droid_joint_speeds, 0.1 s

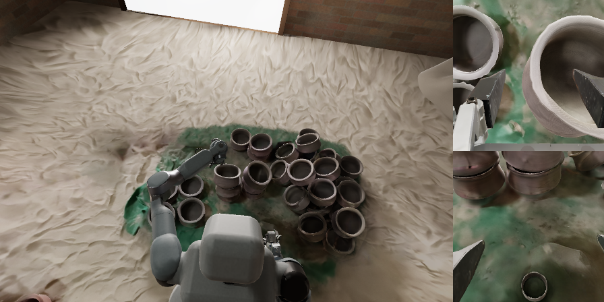R joints -114 73 27 123 11 -15 2, 300 -202 248, 80 13 -58, 16 -99 0, 101. L joints -14 -68 54 -64 -150 27 -79, 644 130 349, 21 11 -97, 33 -94 -3, 62. Camera -100 12 1626, 56 4 -83, 9 -100 1

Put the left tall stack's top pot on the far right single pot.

[0.00, 0.00, 0.00, 0.00, 0.00, 0.00, 0.00, 0.00, -0.02, -0.11, 0.01, 0.21, 0.00, 0.08, 0.04, 0.39]
